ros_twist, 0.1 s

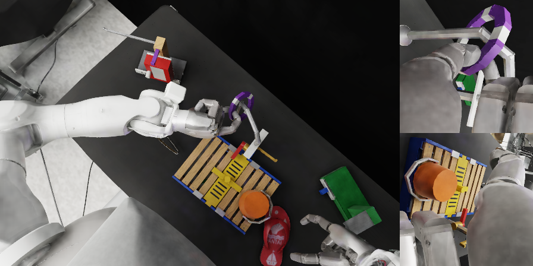R 348 -230 242, -63 37 -69, -76 -8 65, 94, tips -57 -47 198, -57 -158 195, -19 -80 96, 0 -82 92, 20 -87 81. L 484 114 231, 94 -20 -28, -5 -88 47, 8, tips -38 92 190, -37 106 191, -17 78 100, 1 80 93, 21 83 84. Camera 261 25 998, 15 14 -98, 68 -73 0

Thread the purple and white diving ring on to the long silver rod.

right_twist: {linear: {x: 0.000, y: 0.000, z: 0.000}, angular: {x: 0.00, y: 0.00, z: 0.00}}
right_gripper: {position: 0.094}
right_thumb: {thumb_x: 0.000, thumb_y: 0.000, thumb_z: 0.000}
right_index: {index_x: 0.000, index_y: 0.000, index_z: 0.000}
right_middle: {middle_x: 0.000, middle_y: 0.000, middle_z: 0.000}
right_ring: {ring_x: 0.000, ring_y: 0.000, ring_z: 0.000}
right_little: {little_x: 0.000, little_y: 0.000, little_z: 0.000}
left_twist: {linear: {x: 0.005, y: 0.007, z: -0.067}, angular: {x: -0.37, y: 0.16, z: 0.20}}
left_gripper: {position: 0.000}
left_thumb: {thumb_x: 0.000, thumb_y: 0.000, thumb_z: 0.000}
left_index: {index_x: 0.000, index_y: 0.000, index_z: 0.000}
left_middle: {middle_x: 0.000, middle_y: 0.000, middle_z: 0.000}
left_ring: {ring_x: 0.000, ring_y: 0.000, ring_z: 0.000}
left_little: {little_x: 0.000, little_y: 0.000, little_z: 0.000}
